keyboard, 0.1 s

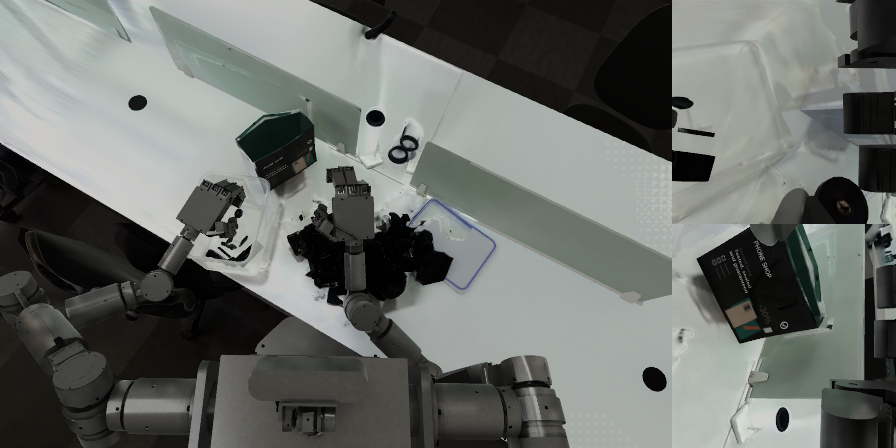R -1 979 452, -43 68 59, -48 38 -79, 55, tips -60 -59 141, -73 -122 139, -49 -141 138, -6 -90 63. L -276 1106 457, 31 95 7, 4 -8 100, 23, tips -57 91 120, -60 124 119, -31 134 120, -11 105 32. Camera 1348, 1 94 35, 100 -1 0

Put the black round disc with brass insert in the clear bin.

R> z2 L> a2 f1 w1 j1 x1
